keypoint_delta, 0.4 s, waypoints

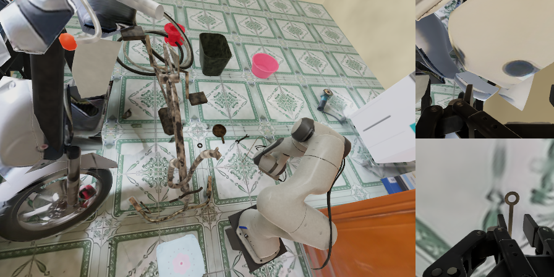R 630 1202 468, 3 100 4, -84 0 54, 27. L -786 389 -22, -16 89 43, -94 0 -35, 87. Camera 1218, 16 86 49, 98 -19 0

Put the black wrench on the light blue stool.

R499472502493500502501499497
